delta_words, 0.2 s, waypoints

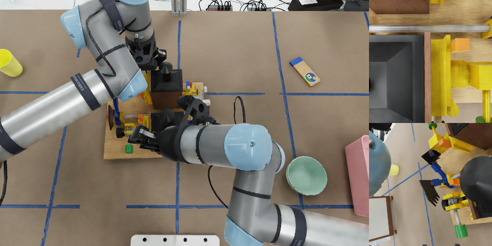R -110 571 161, -74 64 21, 62 76 -19, 37. L -114 677 439, 0 100 -1, -100 0 -4, 9. Camera 796, 1 94 35, 100 -1 0

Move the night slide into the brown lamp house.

R right 0 tipaway 0 open 1 L up 2 away 7 close 9
